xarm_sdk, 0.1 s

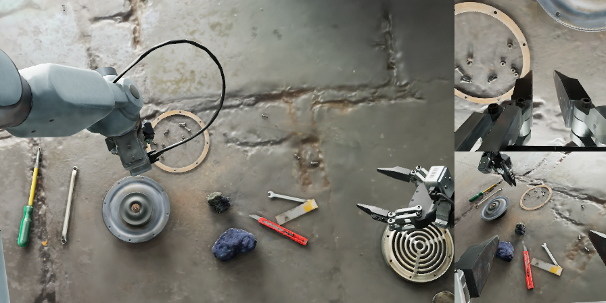R 357 -239 237, 29 84 -46, 83 -46 -33, 86. L 431 205 68, 0 -2 -100, -46 89 -1, 20. Camera 136 -5 1332, 24 2 -97, 8 -100 0
right.set_servo_cartesian([356.7, -238.5, 237.3, -144.8, -55.5, 30.6])
right.set_gripper_position(723)
left.set_servo_cartesian([430.8, 204.8, 68.3, -179.2, -0.4, -152.8])
left.set_gripper_position(171)

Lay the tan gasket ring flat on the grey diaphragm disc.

right.set_servo_cartesian([356.6, -238.4, 237.3, -144.7, -55.5, 30.6])
right.set_gripper_position(729)
left.set_servo_cartesian([435.4, 198.2, 65.4, -179.7, -0.2, -152.0])
left.set_gripper_position(163)
